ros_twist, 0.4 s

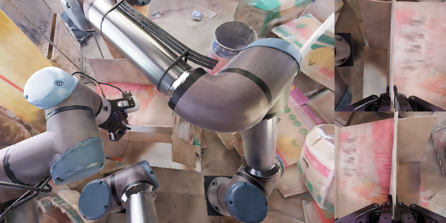R 532 160 474, -27 -6 -96, 96 -2 -27, 5. L 242 165 449, 11 -15 -98, 99 -5 12, 6. Camera 75 0 941, 43 2 -90, 2 -100 -2

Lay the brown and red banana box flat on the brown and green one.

right_twist: {linear: {x: 0.003, y: 0.028, z: -0.061}, angular: {x: 0.00, y: -0.01, z: 0.00}}
right_gripper: {position: 0.000}
left_twist: {linear: {x: 0.003, y: 0.029, z: -0.063}, angular: {x: 0.00, y: -0.01, z: 0.00}}
left_gripper: {position: 0.000}
